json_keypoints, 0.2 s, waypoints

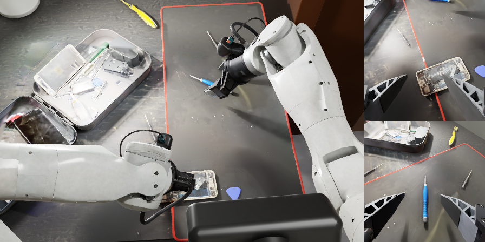R 597 -56 46, 29 50 -81, 86 -51 -1, 79. L 339 88 51, 39 -14 -91, -32 -95 1, 78. Camera -38 73 910, 52 -3 -86, -6 -100 0
{"right": {"points": [561.9, -116.3, 143.9, 553.8, -30.8, 46.6, 639.2, -80.9, 45.8]}, "left": {"points": [292.0, 104.9, 160.4, 323.4, 41.8, 51.5, 354.9, 135.1, 51.0]}}

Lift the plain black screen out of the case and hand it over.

{"right": {"points": [548.1, -116.4, 158.6, 535.8, -32.4, 60.2, 623.8, -79.0, 59.8]}, "left": {"points": [302.5, 126.2, 171.0, 335.8, 63.9, 62.0, 363.8, 159.5, 61.4]}}
